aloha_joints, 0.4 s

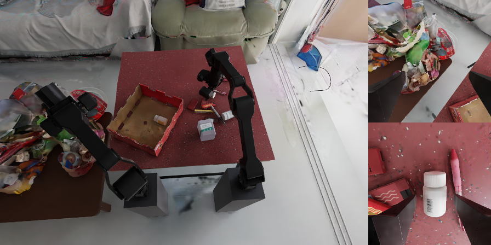R joints 10 142 126 -71 -2 -42, 484 -137 36, 5 5 -100, 79 -61 0, 52. L joints 43 69 68 -43 1 0, 254 459 248, 53 46 -71, 67 -74 2, 86. Camera -174 43 879, 49 -2 -87, -6 -100 -1
[0.748, 1.208, 1.178, -0.758, 0.019, -0.004, 1.00, 0.175, 2.476, 2.205, -1.244, -0.042, -0.733, 0.60]

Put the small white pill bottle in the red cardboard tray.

[0.748, 1.208, 1.178, -0.758, 0.019, -0.004, 1.00, 0.178, 2.491, 2.195, -1.226, -0.035, -0.730, 0.00]
